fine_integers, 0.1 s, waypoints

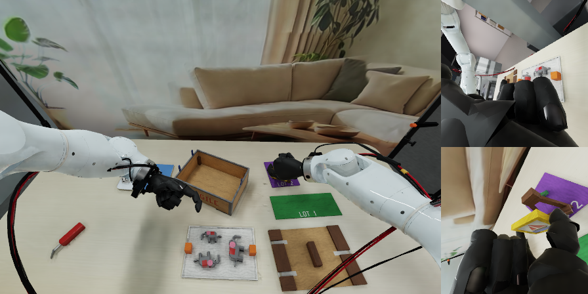R 591 -242 111, 58 -19 -79, -31 -95 0, 61, tips -24 -113 203, -19 -187 197, -20 -127 109, -5 -129 101, 11 -125 93. L 349 95 216, -74 -63 25, 1 -38 -93, 83, tips -55 82 191, -49 179 194, -33 122 110, -15 126 104, -3 128 97. Camera 82 -11 704, 72 1 -70, 0 -100 -1
59057,-24207,11051,28412,-4525,9778,6051,-2447,-11282,20278,-1918,-18719,19712,-1966,-12702,10946,-489,-12923,10129,1101,-12453,9256,34914,9515,21553,-9272,-14199,20973,8269,-5537,8185,19099,-4898,17852,19415,-3340,12208,10984,-1477,12593,10444,-288,12823,9722

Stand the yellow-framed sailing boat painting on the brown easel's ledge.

60671,-25920,10341,28385,-4477,9799,4520,-2532,-11325,20274,-1942,-18745,19719,-1973,-12706,10940,-497,-12928,10121,1094,-12457,9248,34822,9548,21514,-9275,-14099,21034,8536,-5457,8228,19121,-4830,17794,19407,-3349,12212,10977,-1477,12593,10443,-288,12823,9721
